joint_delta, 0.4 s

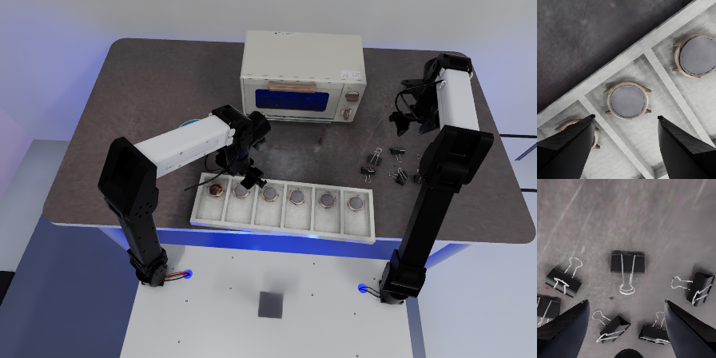R joints -10 127 123 -84 -1 -19, 432 -377 105, 1 0 -100, 17 -99 0, 58. L joints -38 101 79 -66 0 1, 254 103 82, 2 -1 -100, -63 -78 -1, 49. Camera -175 11 857, 49 2 -87, 6 -100 2

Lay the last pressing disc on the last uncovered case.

R500500500500500500501 L500497513477500500501
